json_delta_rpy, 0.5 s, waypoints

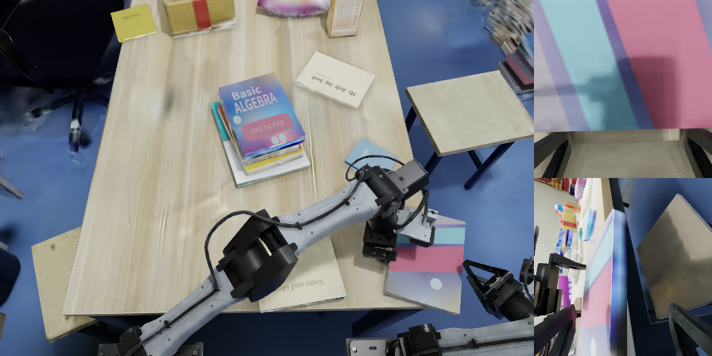R 163 -429 18, 80 49 -36, -12 -45 -88, 82. L 245 -262 16, -12 -36 -93, -95 31 0, 97. Camera -35 9 842, 47 0 -88, -2 -100 -1

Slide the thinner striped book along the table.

{"left": {"position": {"x": 4.1, "y": 20.2, "z": 9.4}, "rotation": {"roll": -0.1, "pitch": -0.1, "yaw": 0.8}, "grip": 1.00}}
